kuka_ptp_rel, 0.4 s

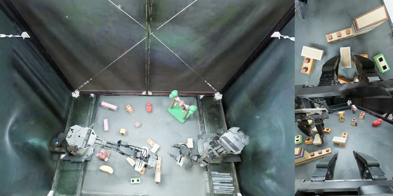R joints 40 3 69 -107 61 163, -25 -162 67, 39 84 -39, 91 -42 -1, 45. L joints -10 19 17 -9 25 15, -105 -15 37, -16 -46 -87, -94 34 0, 30. Camera -223 8 1241, 45 -1 -89, 1 -100 2

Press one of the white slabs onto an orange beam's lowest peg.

R: GRIP(46.6)
L: PTP_REL {A1 -0.21, A2 0.42, A3 0.06, A4 0.61, A5 -0.12, A6 -0.74}
L: GRIP(0.0)
